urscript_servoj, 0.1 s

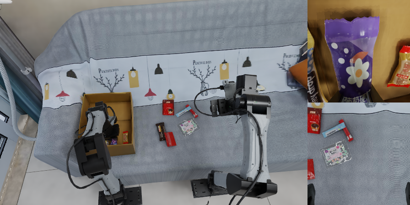R joints -13 77 98 -84 -7 -12, 273 -271 303, 48 1 -88, 2 -100 -1, 98. L joints 8 103 71 -67 6 8, 283 250 54, -13 -13 -98, 1 -99 13, 21. Camera -89 48 985, 53 -3 -85, -10 -99 -3
servoj([-0.2196, 1.3361, 1.7147, -1.4678, -0.1207, -0.2075]) # right
rq_move(0) # right
servoj([0.1327, 1.7933, 1.2431, -1.1665, 0.1086, 0.1448]) # left
rq_move(202) # left

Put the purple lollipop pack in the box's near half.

servoj([0.1317, 1.7848, 1.2557, -1.1875, 0.1010, 0.1498]) # left
rq_move(100) # left
